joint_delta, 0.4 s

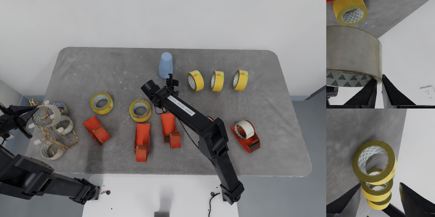R joints 42 131 115 -53 58 -42, 473 -78 142, 69 -51 -52, 59 -2 81, 45. L joints 60 96 95 -89 63 -63, 285 477 277, 75 -45 -48, 64 67 38, 5. Camera 0 1 907, 42 -1 -91, 1 -100 1

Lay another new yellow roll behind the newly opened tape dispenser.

R452632644512559279499 L549572607505438326495
